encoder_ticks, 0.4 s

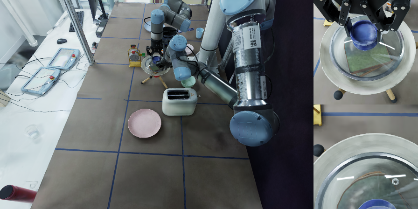R joints 25 -13 73 -107 106 162, 400 184 232, 1 0 -100, -100 1 -1, 58. L joints -46 -79 -133 -127 -121 5, 347 335 287, 18 -43 -89, -97 -22 -9, 20. Camera 371 1121 1008, 1 -57 -82, -100 -4 1
2327,1897,2873,826,3254,3895,58,1528,1147,539,601,666,2110,20

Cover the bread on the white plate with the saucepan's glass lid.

2326,1897,2871,827,3254,3896,18,1528,1147,539,601,666,2110,19
